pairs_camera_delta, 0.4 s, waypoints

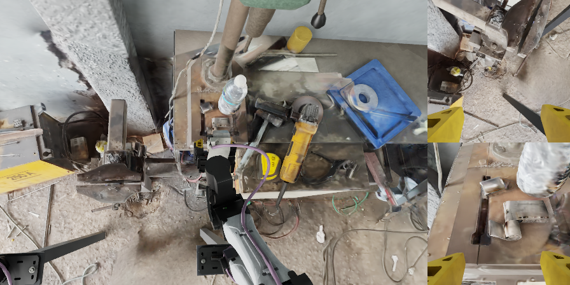R -2 1 760, -10 -71 70, 99 -2 12, 61. L -511 56 591, 37 11 92, 49 82 -29, 63. Camera 807, 13 -25 -96

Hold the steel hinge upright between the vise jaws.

R: position x=+0 y=-3 z=-3 rotation rx=+1.7 ry=-0.2 rz=+0.8 grip=-1 | L: position x=+29 y=+21 z=+45 rotation rx=+4.8 ry=+16.7 rz=+16.1 grip=-11
